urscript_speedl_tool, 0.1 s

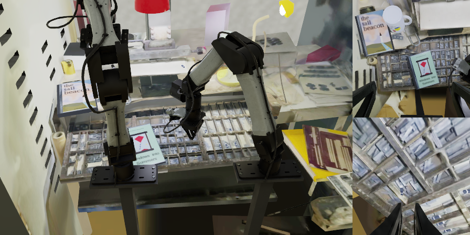R 65 807 935, 1 100 -1, 47 0 88, 18. L -222 441 935, -3 88 48, 100 0 5, 98. Camera 756, 0 61 79, 100 0 0

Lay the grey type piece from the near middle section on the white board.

speedl(in_tool([0.004, -0.002, 0.028, 0.00, 0.00, 0.00]), a=5) # right
rq_move(205) # right
speedl(in_tool([0.000, 0.000, 0.000, 0.00, 0.00, 0.00]), a=5) # left
rq_move(0) # left
